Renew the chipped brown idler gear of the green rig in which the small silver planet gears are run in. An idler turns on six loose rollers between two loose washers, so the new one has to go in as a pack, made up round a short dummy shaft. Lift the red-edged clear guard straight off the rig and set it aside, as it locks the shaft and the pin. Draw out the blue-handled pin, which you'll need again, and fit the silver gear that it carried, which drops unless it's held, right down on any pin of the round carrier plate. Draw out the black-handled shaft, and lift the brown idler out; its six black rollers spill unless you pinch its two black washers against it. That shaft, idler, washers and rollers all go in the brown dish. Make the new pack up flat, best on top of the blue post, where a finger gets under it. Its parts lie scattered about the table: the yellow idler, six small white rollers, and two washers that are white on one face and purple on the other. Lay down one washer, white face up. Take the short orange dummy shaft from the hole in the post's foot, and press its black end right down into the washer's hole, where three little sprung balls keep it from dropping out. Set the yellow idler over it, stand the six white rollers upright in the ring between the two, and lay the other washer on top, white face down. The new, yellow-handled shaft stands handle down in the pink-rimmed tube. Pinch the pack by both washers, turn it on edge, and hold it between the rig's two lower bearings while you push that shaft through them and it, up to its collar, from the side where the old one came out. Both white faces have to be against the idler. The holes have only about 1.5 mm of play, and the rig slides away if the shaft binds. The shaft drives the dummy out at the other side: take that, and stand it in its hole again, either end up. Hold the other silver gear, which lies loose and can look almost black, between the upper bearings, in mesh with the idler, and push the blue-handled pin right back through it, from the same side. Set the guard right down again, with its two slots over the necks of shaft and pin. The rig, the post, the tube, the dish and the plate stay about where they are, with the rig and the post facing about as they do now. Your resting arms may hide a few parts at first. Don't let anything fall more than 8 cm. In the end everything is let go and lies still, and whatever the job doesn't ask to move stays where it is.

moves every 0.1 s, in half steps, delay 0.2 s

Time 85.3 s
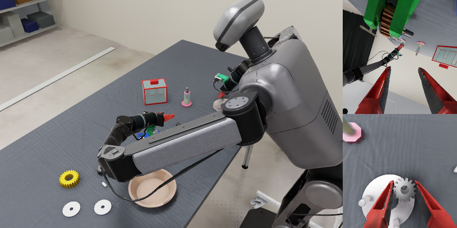C539 R569716561466586538560489579042 L495687482567532567426530560055

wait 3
R500500500498504500490
R502502500496508502490
R502502500496510502490
R502502500494512505490
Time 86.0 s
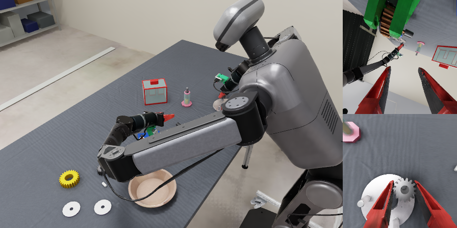C539 R570716561466586538562490578042 L495687482567532567426530560055

R502502500494512505490
R502504500494512505490
R502502498494512505490
R500502498494512505490
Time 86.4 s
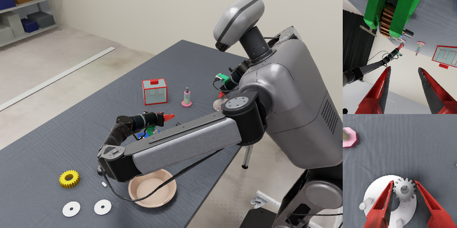C539 R570717562467586538569494572042 L495687482567532567426530560055

R498502498494510505490
R498504498496506504490
R498506498
R498506498
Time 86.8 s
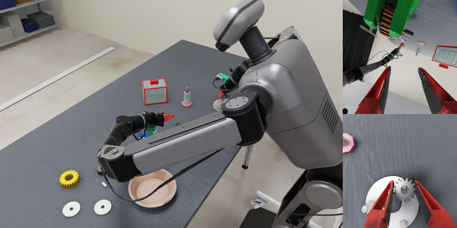C539 R570718562467587538575499567042 L495687482567532567426530560055

R498506498
R498506498
R498506498
R498504498
